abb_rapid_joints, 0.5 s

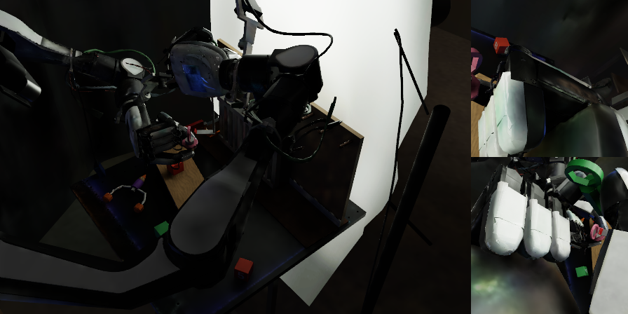R joints 16 -76 97 -108 93 -58, 479 -4 370, 50 61 -62, 76 -65 -2, 14, tips 38 91 63, 38 50 69, 24 73 2, 39 70 -12, 51 69 -27. L joints 27 -69 85 91 -83 83, 437 23 154, 60 -61 -52, -72 -70 0, 12, tips 13 -93 84, 10 -55 85, 14 -77 23, 30 -77 13, 48 -76 3. Camera 55 -595 775, 47 58 -67, 77 -63 0
T_ROB_R: MoveAbsJ [16.4,-76.4,96.6,-108.4,93.1,-57.8], vmax, fine, tool0;
T_ROB_R: g_MoveTo 14.2;
T_ROB_R: Set_thumb [37.6,90.6,62.6];
T_ROB_R: Set_index [38.4,49.6,68.8];
T_ROB_R: Set_middle [23.8,72.7,2.4];
T_ROB_R: Set_ring [38.6,70.3,-11.7];
T_ROB_R: Set_little [51.5,68.6,-27.1];
T_ROB_L: MoveAbsJ [26.6,-69.2,85.4,91.2,-82.7,82.7], vmax, fine, tool0;
T_ROB_L: g_MoveTo 11.7;
T_ROB_L: Set_thumb [12.6,-93.1,84.3];
T_ROB_L: Set_index [10.5,-54.9,84.9];
T_ROB_L: Set_middle [13.9,-77.0,23.2];
T_ROB_L: Set_ring [30.5,-76.7,13.0];
T_ROB_L: Set_little [48.3,-75.7,3.4];

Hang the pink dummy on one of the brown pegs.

T_ROB_R: MoveAbsJ [16.3,-76.1,97.0,-108.8,91.6,-57.6], vmax, fine, tool0;
T_ROB_R: g_MoveTo 0.0;
T_ROB_R: Set_thumb [37.6,90.8,62.6];
T_ROB_L: MoveAbsJ [27.7,-66.7,84.6,89.7,-83.1,83.5], vmax, fine, tool0;
T_ROB_L: g_MoveTo 0.0;
T_ROB_L: Set_thumb [12.6,-93.3,84.4];
